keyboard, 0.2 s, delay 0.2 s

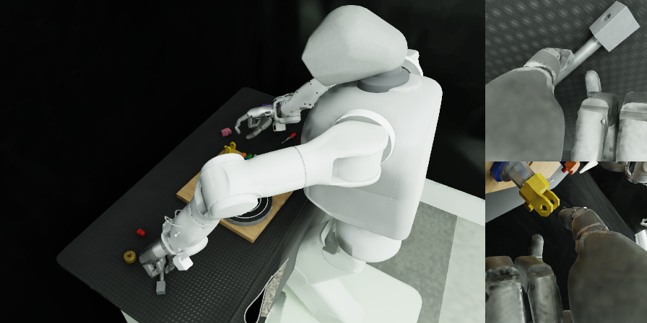R 18 963 1100, -52 50 -69, 80 0 -60, 33, tips -44 -76 197, -40 -114 196, -21 -77 97, -3 -80 91, 17 -87 79. L -243 1059 556, 2 97 -25, -100 -1 -9, 24, tips -43 84 194, -41 114 193, -20 80 101, 0 82 92, 19 85 84. Camera 1086, 1 71 70, 100 -1 0

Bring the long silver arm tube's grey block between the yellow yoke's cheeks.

R> z2 L> f4 s1 z2
